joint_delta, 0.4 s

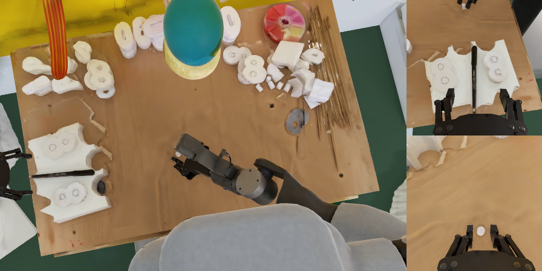R joints -3 22 -58 -86 12 18 -4, 264 62 20, 46 59 -67, 79 -61 0, 27. L joints -49 72 100 -56 -47 -50 -68, 258 394 139, -7 -74 -67, -100 9 0, 71. Camera 108 30 1248, 15 -2 -99, -16 -99 0

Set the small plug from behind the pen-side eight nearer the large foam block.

R478532514406509556491541 L500500500500500500500501
